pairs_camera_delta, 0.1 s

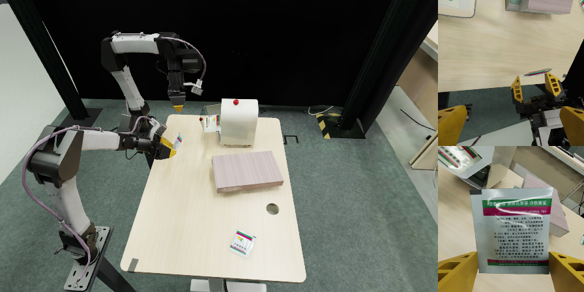R -189 11 971, 90 16 41, 34 34 -88, 68. L -161 -158 977, 3 95 32, 15 31 -94, 93. Camera 836, 0 -70 -72

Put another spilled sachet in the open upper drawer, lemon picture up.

R: position x=+1 y=+10 z=-31 rotation rx=-7.2 ry=+4.7 rz=-7.8 grip=-3 | L: position x=+4 y=+26 z=-31 rotation rx=-7.0 ry=-1.7 rz=+3.6 grip=+1
